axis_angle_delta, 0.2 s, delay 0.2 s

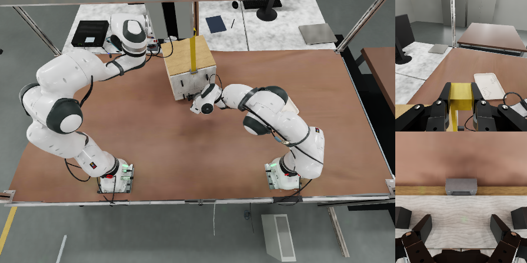R 540 24 68, 76 21 -62, -27 96 0, 88. L 536 25 575, 27 -91 -31, -96 -29 1, 30. Camera -274 -8 1192, 41 1 -91, -1 -100 -2

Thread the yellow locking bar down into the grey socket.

right position: 0.0 0.0 0.0; gripper: 8.8
left position: -0.5 0.2 0.0; rotation: -0.09 -0.96 -0.25 0.1; gripper: 0.0
